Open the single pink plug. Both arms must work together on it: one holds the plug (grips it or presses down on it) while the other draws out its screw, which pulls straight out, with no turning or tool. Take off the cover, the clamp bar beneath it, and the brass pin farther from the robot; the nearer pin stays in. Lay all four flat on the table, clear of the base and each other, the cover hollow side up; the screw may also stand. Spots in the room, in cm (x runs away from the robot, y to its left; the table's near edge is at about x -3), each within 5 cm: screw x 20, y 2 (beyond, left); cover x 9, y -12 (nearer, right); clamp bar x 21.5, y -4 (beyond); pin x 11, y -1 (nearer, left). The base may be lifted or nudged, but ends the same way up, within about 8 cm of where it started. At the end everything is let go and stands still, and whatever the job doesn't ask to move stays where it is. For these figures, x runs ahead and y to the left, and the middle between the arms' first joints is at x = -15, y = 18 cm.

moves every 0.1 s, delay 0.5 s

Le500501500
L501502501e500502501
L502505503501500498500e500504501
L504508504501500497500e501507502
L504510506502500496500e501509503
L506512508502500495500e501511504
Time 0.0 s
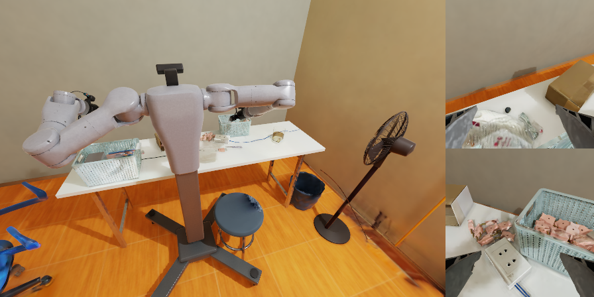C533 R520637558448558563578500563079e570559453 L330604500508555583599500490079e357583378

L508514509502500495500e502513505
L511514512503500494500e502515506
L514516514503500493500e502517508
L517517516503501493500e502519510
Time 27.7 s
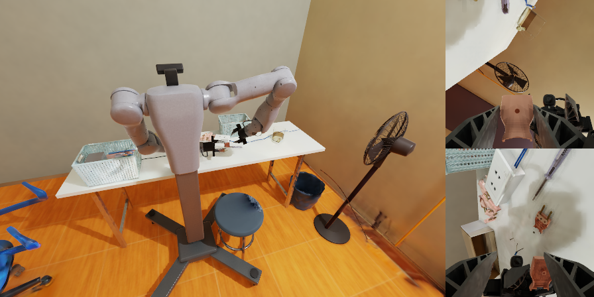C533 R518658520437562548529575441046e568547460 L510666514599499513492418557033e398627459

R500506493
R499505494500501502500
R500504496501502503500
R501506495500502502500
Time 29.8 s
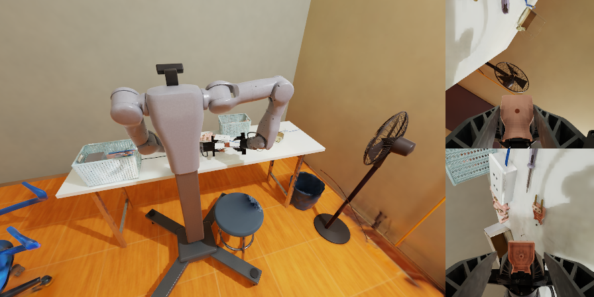C533 R518663512435547559507582443046e568557468 L510666514599499513492418557033e398627459

R492502504
R493501504
R493501504
R495500503
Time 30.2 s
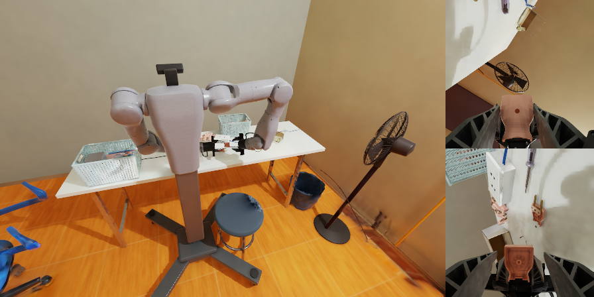C533 R516666514435547559508582443046e568559470 L510666514599499513492418557033e398627459

R495500503
R495501504
R495501503
R497500502500499500479
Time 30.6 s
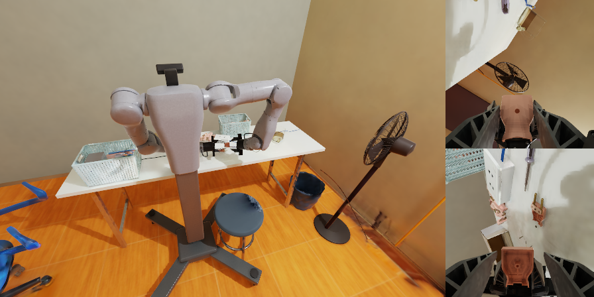C533 R514667515435547559508582443046e568560471 L510666514599499513492418557033e398627459

R498499502500500500479
R499499502500500500488
R499499500500500500494
R499499500500500500494
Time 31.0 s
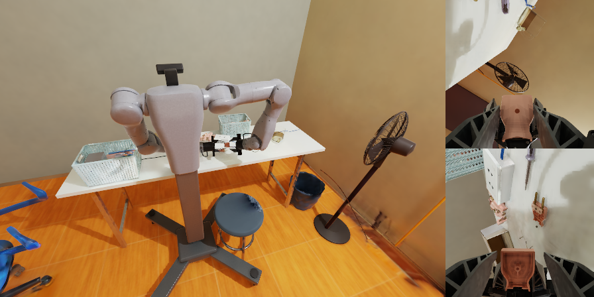C533 R512667516435547559508582443046e568561472 L510666514599499513492418557033e398627459

R499499500500500500494
R499499500500500500504
hold
hold
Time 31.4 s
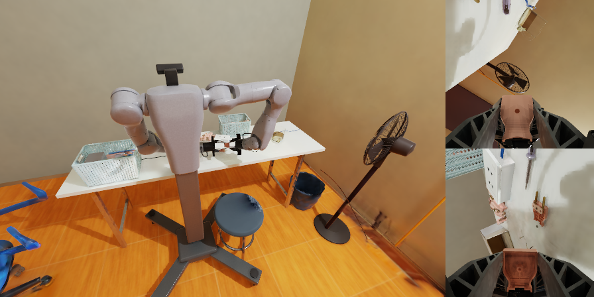C533 R512667516435547559508582443033e568561472 L510666514599500513492418557033e398627459

hold
L500499500500500500516
L500499500500500500516
L500500500500500500511
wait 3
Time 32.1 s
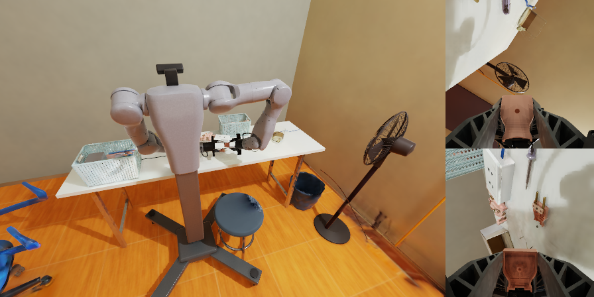C533 R512667516435547559508582443033e568561472 L510666514599499513492418557037e398627459

hold
L494500499499500504500
L488500498498500507500
R500503501497500496500 L484495497499500509500
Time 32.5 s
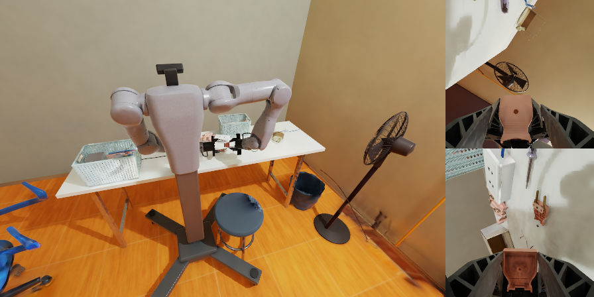C533 R512667516435547559508582443033e568561472 L510665514599499513492418557048e396627458

R500506501494499493500 L483493495500501510500
R499506504492500490500 L485488493502502509500
R500508504490500488500 L486487492504501509500
R498506505489500488500 L488486491504502509500
R498507505489500487500 L489487490504502509500
R496506505489500487500 L489487490505502508500
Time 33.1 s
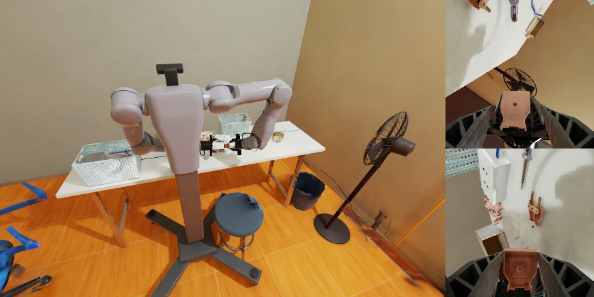C533 R511669516437554556513578439033e568559470 L505665513598513513503419559048e388626457

R496506504489500487500 L489488488505503507500
R495506504490499488500 L490490490505503506500
R494508504489499488500 L492491490506503505500
R493508504489499488500 L492492489507503503500
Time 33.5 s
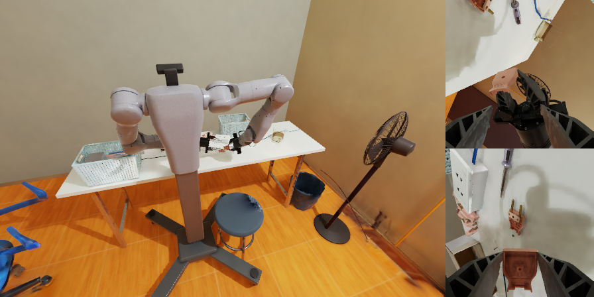C533 R512674517449574544528563427033e568556467 L499661510596526512516418555048e378623455

R492508504489498488500 L492493488507503502500
R492508504489498488500 L493494489507503503500
R492508505489499488500 L493494489507503503500
R493510505489499488500 L493493489506503502500
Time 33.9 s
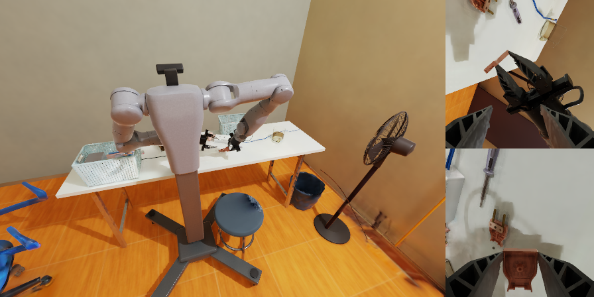C533 R512679517469591528540539417033e568558470 L495657505593535511526415546048e371620454

R493510504489499489500 L492494488506503502500
R493512504492499492500 L493494489507503502500
R493514504495499494500 L493494489507504503500
R496514501497499497500 L493493489506504503500
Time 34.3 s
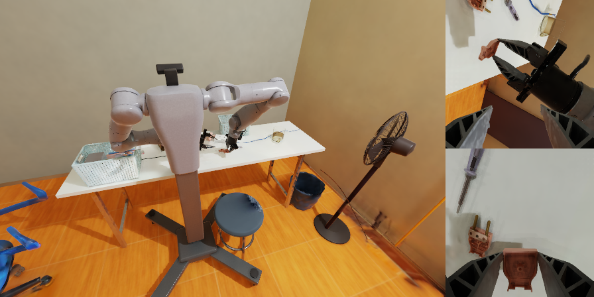C533 R512682518485598513546519413033e566564477 L492655502592537511531412537048e367618453

R497512500 L493494489506503502500
R500509498 L495497492504502501500
R500506497 L496497494503502501500
R499504498 L497496494504502501500
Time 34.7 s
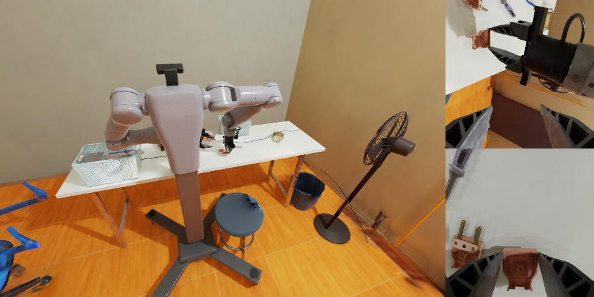C533 R511687519499600501548501412033e563571486 L489653498591539510535411528048e363616451

R499504498 L497496493503502501500
R500503498 L497497493502501501500
R500502497 L498498496
R500502497499500500514 L499499496502501501500
